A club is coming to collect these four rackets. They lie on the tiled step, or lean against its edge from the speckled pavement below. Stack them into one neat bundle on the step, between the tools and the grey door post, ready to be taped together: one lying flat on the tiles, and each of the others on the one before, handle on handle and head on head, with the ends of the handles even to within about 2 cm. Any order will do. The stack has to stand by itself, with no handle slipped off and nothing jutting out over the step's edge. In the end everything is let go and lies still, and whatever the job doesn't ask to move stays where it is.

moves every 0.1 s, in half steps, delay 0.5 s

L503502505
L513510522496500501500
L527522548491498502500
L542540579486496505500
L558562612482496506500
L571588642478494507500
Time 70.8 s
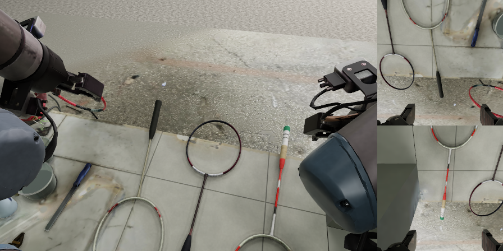C550 R567603326513586549403501524087 L441604356513587547403502523088

L579620667471492507500
L583654684469492507500
L564628646474492506500
L560656652474492506500
L557684655472492505500
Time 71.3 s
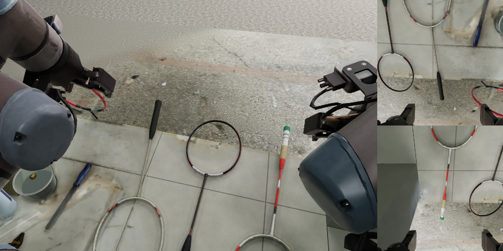C550 R567603326513586549403501524087 L446610366511590542402502521088

L543652623478494505500
L541686630474492504500
L535712629472492505500
L526674602478492505500
L522700601476492504500
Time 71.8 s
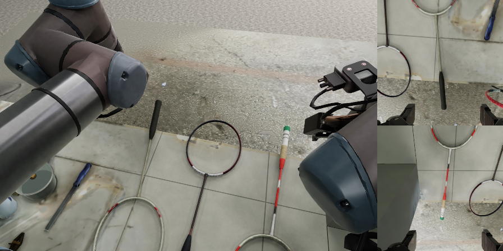C550 R567603326513586549403501524087 L458633392506596527401501517088

L517714593476492504500
L513728588474492504500
L507726576477492502500
L501700560479492503500
L499654543485494502500
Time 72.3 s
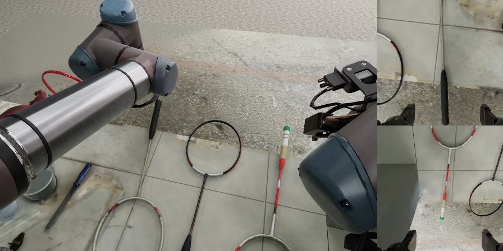C550 R567603326513586549403501524087 L463661409502599515401500513088

L497602526489496501500
L498560516494498500500
L500532508
L499514506
L499506504
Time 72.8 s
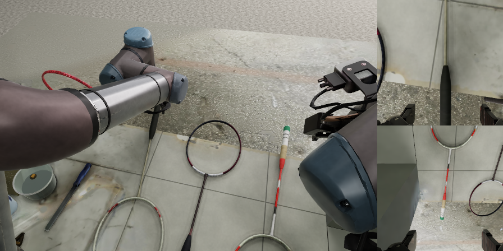C550 R567603326513586549403501524087 L464690419500600504400500509088

hold
hold
hold
hold
hold
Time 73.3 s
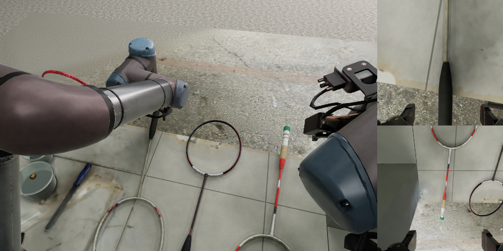C550 R567603326513586549403501524087 L463698421500600501400500509088

hold
L502512499500500500472
L502524499500500500472
L502536499500500500472
L501546496
L501548496500500500484
L503544497
L502542499500500500460
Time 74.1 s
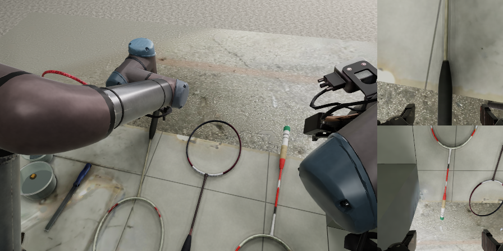C550 R567603326513586549403501524087 L464698422500600501400500509082

L502538499500500500460
L502534499500500500460
L501526496
L501518496500500500460
L501510496500500500467
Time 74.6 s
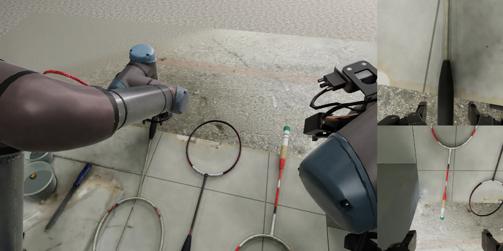C550 R567603326513586549403501524087 L464705422500600502400500509060

L501508496500500502477
L501506496498500501477
L501506496498500501477
L501494496
L501482496
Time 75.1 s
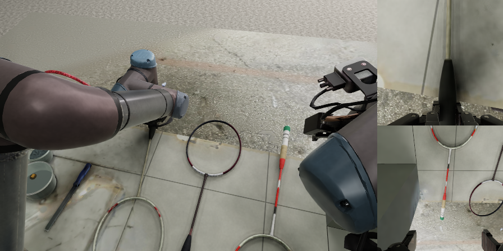C550 R567603326513586549403501524087 L464708422501600502400501509023

L501470494
L501458496
L502448499
L502452499
L502464499
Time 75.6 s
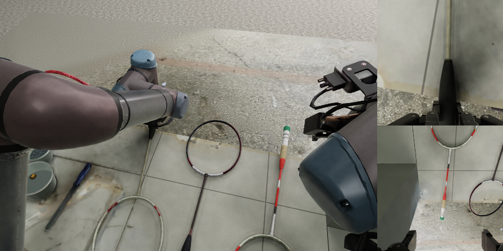C550 R567603326513586549403501524087 L463708422500600501400500508023

L502476499
L502486499
L502492499
L502494500
hold
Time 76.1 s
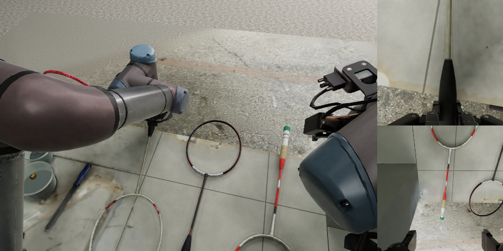C550 R567603326513586549403501524087 L463702422500600501400500508023

hold
hold
hold
hold
L507486506502504500490
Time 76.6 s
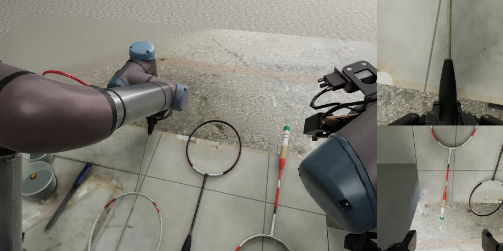C550 R567603326513586549403501524087 L464700421500600501400500509023

L528438522505518503490
L555366537511540507490
L583280548516562510490
L573304539513556507490
L587246533515570512490
L563306518512552509490
L573252506515566512490
L573212488517574515490
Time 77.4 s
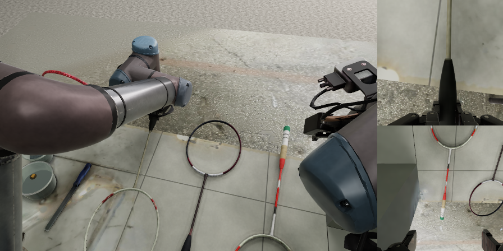C550 R567603326513586549403501524087 L469687425498600505402497522023

L557260486514562512490
L553242470515564514490
L541262459513560514490
L531300458511550513490
L519356468508536510490
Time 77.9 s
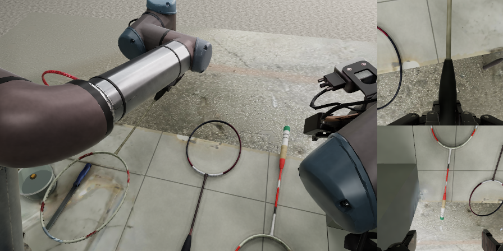C550 R567603326513586549403501524087 L480656429496599512413490549023

L510410478505522505490
L503452486503512503490
L501476494501506502490
L501490496
L500496498
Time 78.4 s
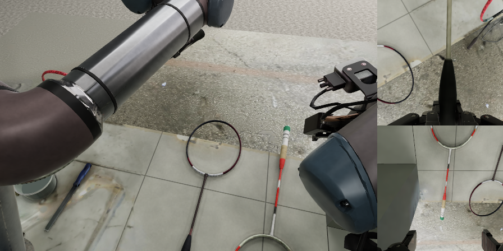C550 R567603326513586549403501524087 L487620424494598521433481572023

hold
hold
hold
hold
R495508503
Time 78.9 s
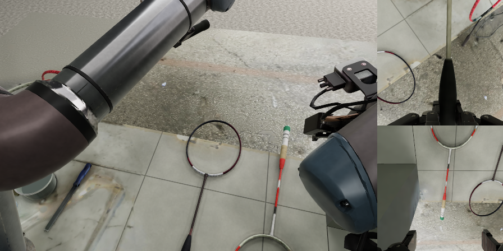C550 R567603326513586549403501524087 L487615423494597522437479575023

R482534512496500507500
R460574527492500515500
R428622539484498521500
R393672549478498528500
R354716547470498529500
R376678534475500525500
R346702520469500523500
R319724497464500520500
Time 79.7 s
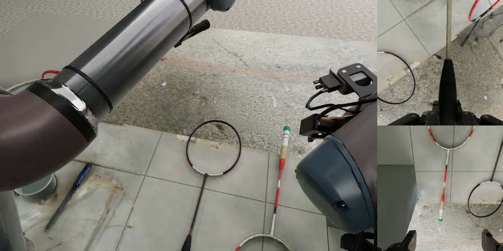C550 R563611328509588546403497523087 L487614423494597522437479575023

R352682491469500515500
R325706465464500511500
R370650467474500506500
R346676440468500502500
R333692410465498499500
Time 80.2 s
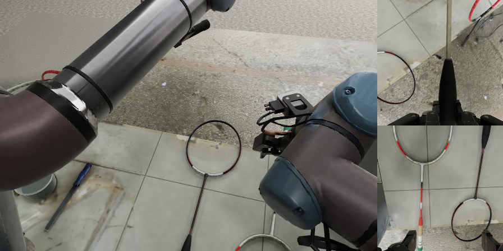C550 R545637334497594535404488524087 L487615423494597522437479575023

R364656420471498499500
R360666392470498494500
R371660374471498491500
R381654362474500489500
R400636365476500488500
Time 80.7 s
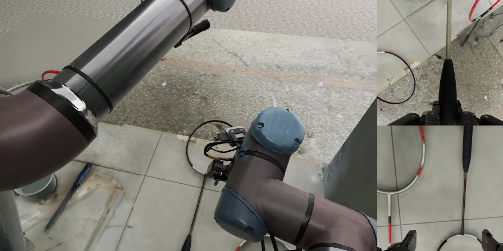C550 R518667327493598517404488526087 L487615423494597522437479575023

R427604390482500489500
R455568425488500491500
R475540454493500494500
R488520474
R495510488
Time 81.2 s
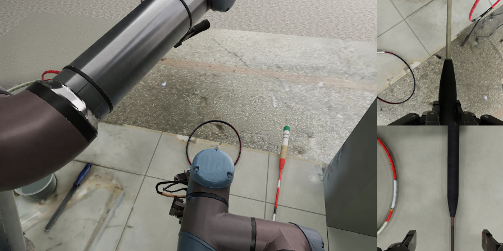C550 R499691309496600502404496527087 L487615423494597522437479575023

R498506493
R499504498
hold
hold
hold
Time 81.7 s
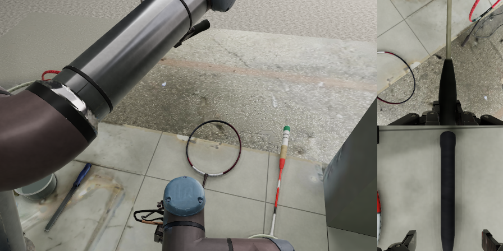C550 R495697302499600498404500527087 L487615423494597522437479575023

hold
hold
R500510500500500500472
R500522500500500500472
R498534500500500500472
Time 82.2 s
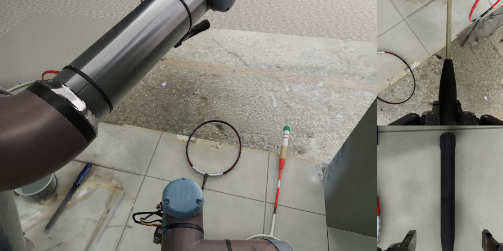C550 R495698302500600498404500527087 L487615423494597522437479575023

R499542498
R499546498500500500487
R499540498
R499540498500500500460
R498540500500500500460
R500530500500500500460
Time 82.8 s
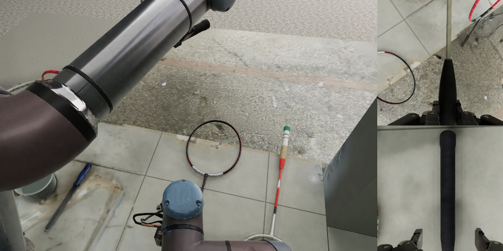C550 R495700302500600498404500527059 L487615423494597522437479575023

R500522500
R500512500500500500460
R500506500500500500470
R500504498500500500477
R500502498500500500477
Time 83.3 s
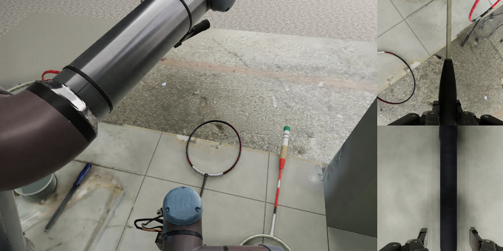C550 R495707302500600498404500527037 L487615423494597522437479575023

R500490498500500500477
R501478496
R501466496
R500456500
R500450502
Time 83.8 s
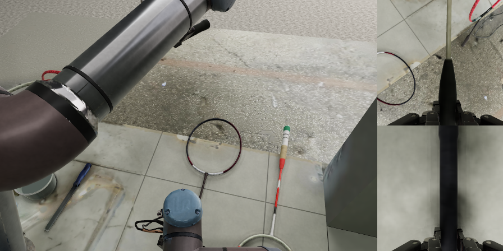C550 R495708302500600499404500527023 L487615423494597522437479575023

R500456502
R507460506501488504490
R515466508500478508490
R522468510501468511490
R528470511503462513490
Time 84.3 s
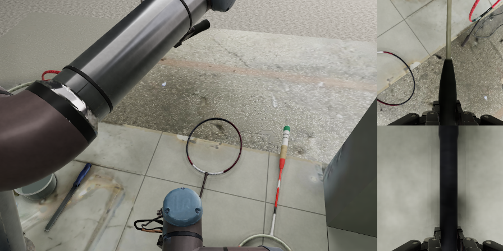C550 R495703301500600498404500527023 L487615423494597522437479575023

R530470512506458516490
R530472512508456517490
R530472512511456515490
R530472512511454515490
R531472510513454514490
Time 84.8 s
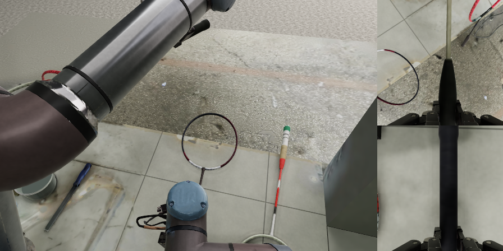C550 R497699302496600498401496515023 L487615423494597522437479575023

R531472510513454514490
R531472510515454512490
R531472510517454513490
R531472510520454511490
R531474510520454509490
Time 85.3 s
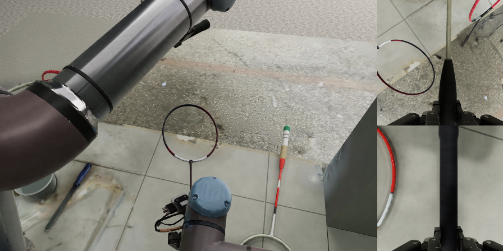C550 R501694304488599501401488492023 L487615423494597522437479575023

R531474510523454508490
R530474512525454506490
R530472512525454506490
R530472512528454505490
R530472512528454503490
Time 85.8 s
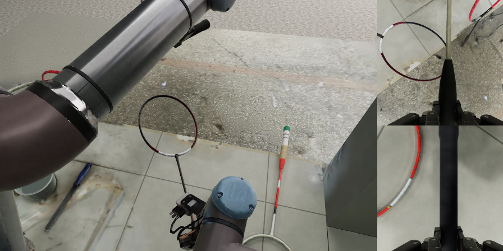C550 R506691305482598506406484470023 L487615423494597522437479575023

R530472512529454501490
R525480508523466500490
R517486506516476500490
R510492502508486500490
R504496501504494499490
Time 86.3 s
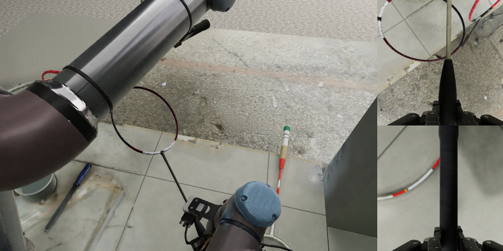C550 R511686307476596514418487444023 L487615423494597522437479575023

hold
hold
hold
hold
hold
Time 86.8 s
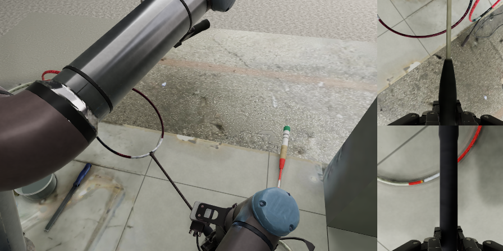C550 R513684308474595519426492434023 L487615423494597522437479575023

hold
R503498503500496500490
R513494514501486496490
R526488529501470490490
R542480552503450482490
R557478577504430476490
R571484603503412472490
R578494630504398468490
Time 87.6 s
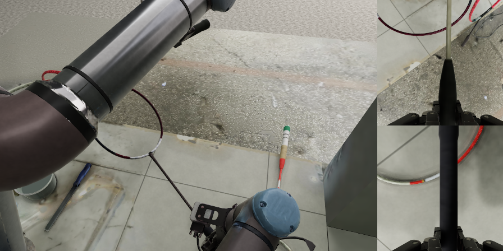C550 R513684308474595518427493432023 L487615423494597522437479575023

R581510653503388466490
R576530670501382465490
R567552682501380465490
R554570685498384467490
R541582680497390470490
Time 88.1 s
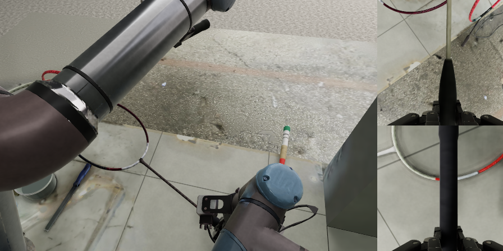C550 R521681318479597512451500413023 L487615423494597522437479575023

R529588662496402474490
R517582636495418478490
R509566601496440483490
R503546567499460489490
R502528540500476494490
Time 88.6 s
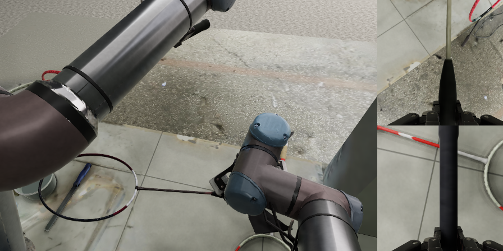C550 R531687343492600504510504401023 L487615423494597522437479575023

R501514521499488498490
R501508513500494498490
R500504506
R499502504
hold
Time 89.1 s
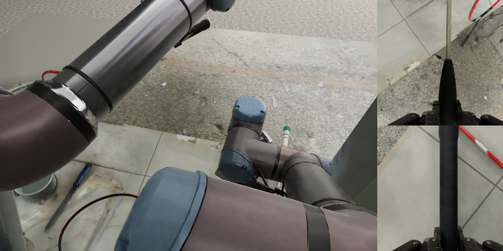C550 R533697359501600501543500410023 L487615423494597522437479575023

hold
hold
hold
hold
R497506505
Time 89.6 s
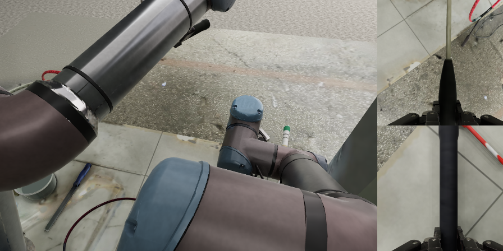C550 R533698361501600501546500411023 L487615423494597522437479575023

R495512513
R491520518
R491526520
R491532520
R491536518
R493536513
R496534509
R497528505
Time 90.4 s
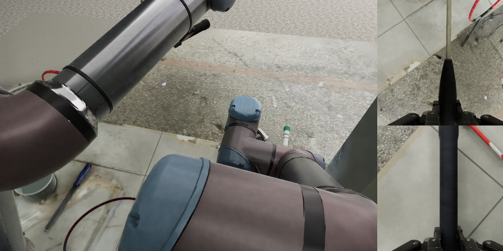C550 R532700363501600501546500411023 L487615423494597522437479575023

R497522503
R498514500
R499510498
R499506498498500500537
R499506498498500500537
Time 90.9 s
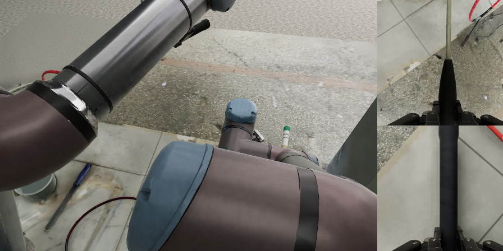C550 R531705365501600501546500411023 L487615423494597522437479575023

R499504498498500500537
R500502498498500500537
R500490498500500500528
R500476500500500500513
R500464500
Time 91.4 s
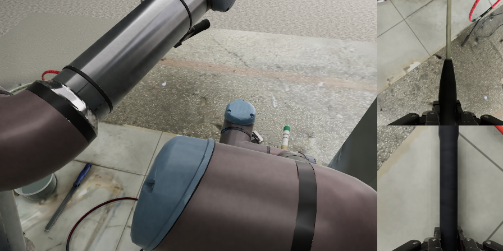C550 R531706365502600501546500411023 L487615423494597522437479575023

R501452502
R500448502
R500446502
R500446502
R500454502
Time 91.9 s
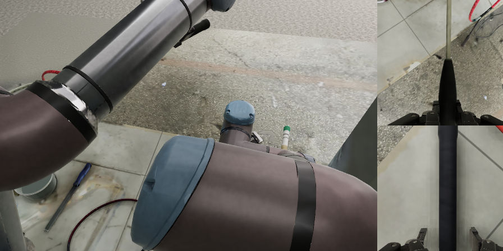C550 R531706365502600500546499411060 L487615423494597522437479575023

R500464502
R502476500
R502486500
R502490500
R501494502
